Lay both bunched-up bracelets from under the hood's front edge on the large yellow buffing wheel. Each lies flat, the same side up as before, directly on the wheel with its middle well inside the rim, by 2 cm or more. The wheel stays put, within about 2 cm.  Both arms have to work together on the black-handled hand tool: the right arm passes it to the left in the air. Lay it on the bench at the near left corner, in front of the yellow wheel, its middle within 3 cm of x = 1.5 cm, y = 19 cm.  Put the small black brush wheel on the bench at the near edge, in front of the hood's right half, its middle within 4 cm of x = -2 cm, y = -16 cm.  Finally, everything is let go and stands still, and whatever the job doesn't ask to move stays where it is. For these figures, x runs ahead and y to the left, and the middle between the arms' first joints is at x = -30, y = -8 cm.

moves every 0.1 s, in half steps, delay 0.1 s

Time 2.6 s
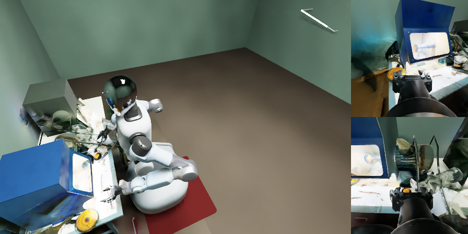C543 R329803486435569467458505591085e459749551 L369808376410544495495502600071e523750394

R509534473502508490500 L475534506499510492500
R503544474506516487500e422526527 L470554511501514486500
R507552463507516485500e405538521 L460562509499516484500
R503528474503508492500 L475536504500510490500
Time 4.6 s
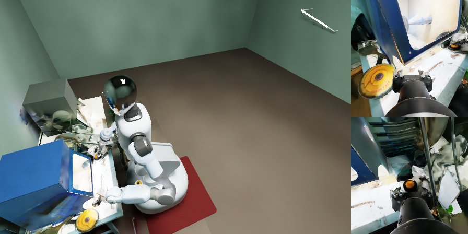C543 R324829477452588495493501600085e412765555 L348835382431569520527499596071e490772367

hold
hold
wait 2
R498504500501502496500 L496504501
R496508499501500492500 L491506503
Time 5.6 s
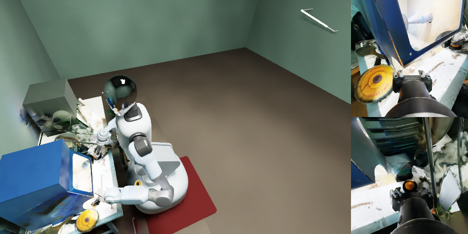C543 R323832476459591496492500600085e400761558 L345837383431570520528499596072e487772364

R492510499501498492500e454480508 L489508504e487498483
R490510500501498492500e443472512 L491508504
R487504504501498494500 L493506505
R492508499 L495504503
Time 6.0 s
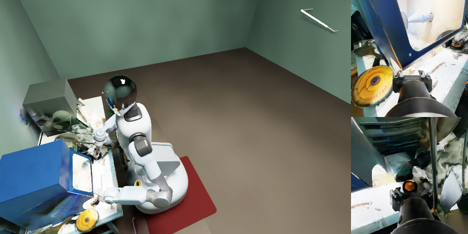C543 R321834476465593497491500600085e392758558 L343839384431570520528499596072e485773363

R494510499e468478508 L493502503
R496512499e461472511 L493504503e490496486
R493512503 L496504501e491496482
R496514499 L498504500
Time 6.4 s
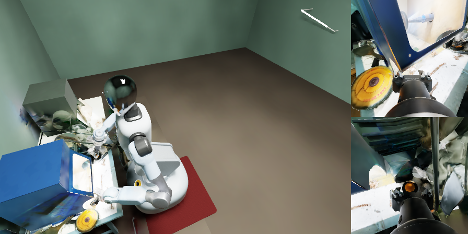C543 R320836476465594496491501600085e387755560 L342839384431569520527499596072e484773362

R496512499e477488502 L496504501
R496512497e473484503 L496504501
R494512501 L496504501
R496512499 L495502503e490496486
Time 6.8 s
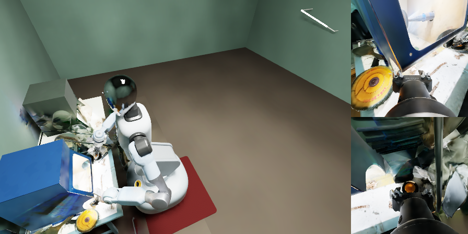C543 R319838476466594496491501600085e383753560 L342840384431570520527499596072e483772360

R496510499 L495502503e491494482
R498506498e482490501 L500504502
Re479486502 L500506502
L500508500
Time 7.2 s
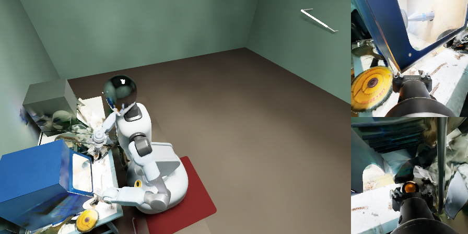C543 R319840476465594496491501600085e382752560 L341841385431570520527499596072e482772358

L500508500
L500508500e493494484
L500510500e491492480
L500500500
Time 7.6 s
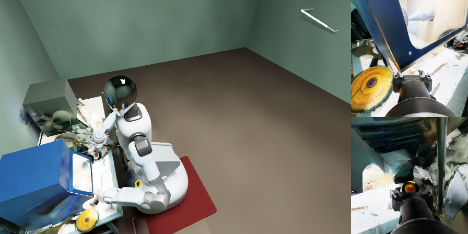C543 R319840476465594496491501600085e381751560 L341841385431569521527499596072e481771357

hold
L502500500
hold
hold
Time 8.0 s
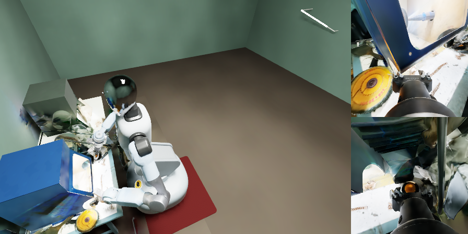C543 R319840476465594496491501600085e381751560 L341841385431569521527499596072e481771356

R500500500500500500460 L502500500500500500460
R500500500500500500460 L502500500500500500460
R500500500500500500460 L502500500500500500460
R500500500500500500460 L502502500500500500460
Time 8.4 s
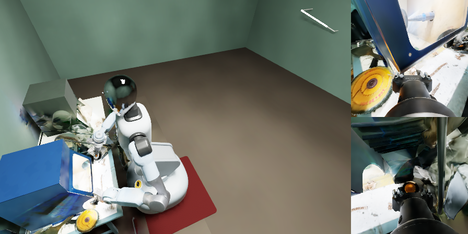C543 R319840476465594496491501600071e381751560 L340841385431569521527499596054e481771356

R500500500500500500460 L502502500500500500460
R500500500500500500460 L502502500500500500460
R502490500 L504494501
R502480500 L508486501
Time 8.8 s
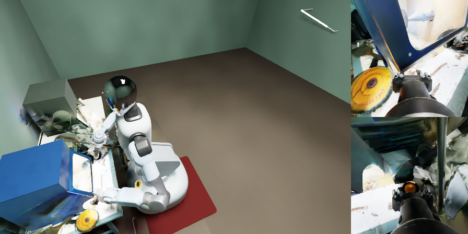C543 R319840476466594496491501600071e381751560 L341841385431569521527499596054e481770356

R506464499 L520476504
R509452497 L528466505
R507460495e486476510 L521474506e520474477
R505476495e484480507 L511484504e509478475
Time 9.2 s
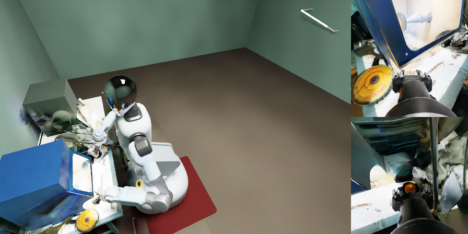C543 R321833476466594496491501600071e380749562 L345837385431570520527499596054e485768355

R505486497 L505488505
R507486497 L503486505
R507486497 L505490505
R504488499 L504492503
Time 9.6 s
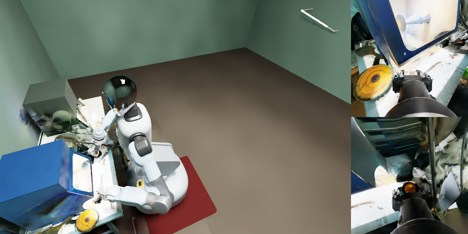C543 R322831476466594496491501600071e379746563 L348836385431570520528499596054e486765352

R500494498e491490503 L500492502e497488483
R498496500e491490503 L496494501e495490483
L493494503
L493494503
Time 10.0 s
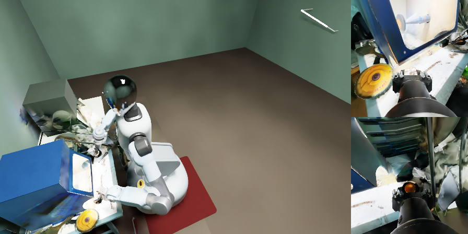C543 R322830476466594496491500600071e378745563 L349836385432570520527499596054e487763350

L496494501
L496494501
L496496501
hold
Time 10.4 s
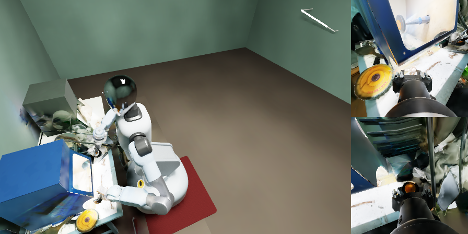C543 R322830476466594496491501600071e378745563 L348835386431570520527499596054e487763350

hold
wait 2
R509498496500496500490 L505496495
R516498489500490500490 L510492488
R539496475500478500490 L522484465
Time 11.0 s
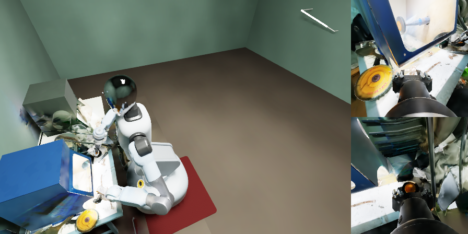C543 R323829475465594496489501599071e378744563 L348834385431569520527499596054e487762349

R557494466500470500490 L531480451
R564496459500468498490 L528482436e519440453
R558498458500468498490 L522488433e513440452
R541500465500476498490e483494495 L516494444
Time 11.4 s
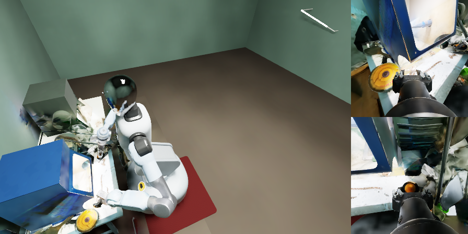C543 R334828467467594488466500594071e377744564 L353829374430569521528499596054e491753342

R534504459500478498490e478500488 L513500441
R533506453500472500490 L510502433
R532506455498476500490 L506504432
R533508453498476500490 L497506436
